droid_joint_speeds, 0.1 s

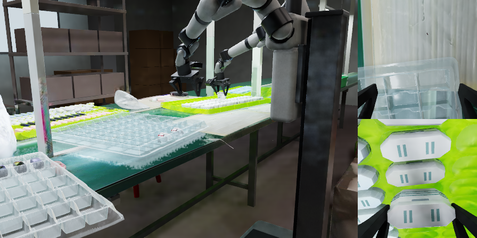R joints -64 32 -68 -40 -8 13 -67, 531 -401 63, -4 -16 -99, 97 -23 0, 65. L joints -55 89 -66 -130 17 21 -54, 330 214 142, 1 -34 -94, -100 -1 0, 89. Camera -451 1287 304, 60 -77 -20, -79 -61 -1

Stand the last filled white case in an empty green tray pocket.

[0.01, 0.03, -0.01, -0.02, -0.01, -0.08, 0.02, 0.74, 0.00, 0.00, 0.00, 0.00, 0.00, 0.00, 0.00, 0.00]
